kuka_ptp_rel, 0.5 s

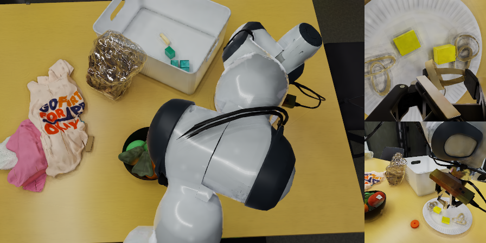R joints -25 15 -11 -121 26 128 -38, 478 -273 64, 9 28 -96, 25 92 29, 53. Camera -2 -5 1014, 40 -5 -92, -14 -99 0

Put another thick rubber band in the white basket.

PTP_REL {A1 -0.09, A2 -0.79, A3 0.05, A4 0.51, A5 -0.65, A6 -1.20, A7 0.42}
GRIP(13.6)
